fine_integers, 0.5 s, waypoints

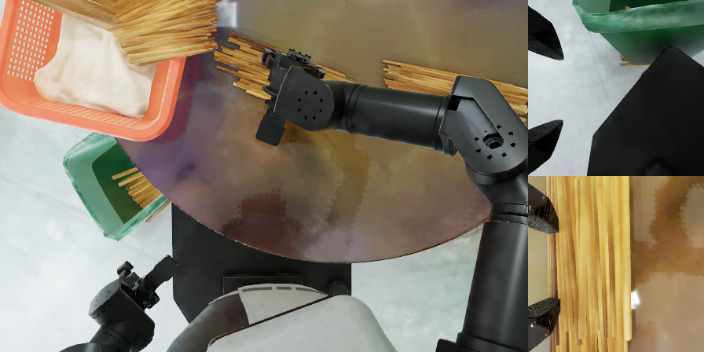R 501 -63 7, 34 -12 -93, 35 94 1, 77. L -35 335 -249, -3 10 -99, -78 -62 -4, 76. Camera 295 34 1040, -4 -3 -100, -1 -100 3
50061,-6330,651,5022,27355,-819,7696,-3493,33453,-24942,-27619,13252,1129,7626

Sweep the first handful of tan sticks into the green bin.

42740,-3192,650,4166,28096,-467,7550,-3431,33524,-24968,-27561,13232,901,7640
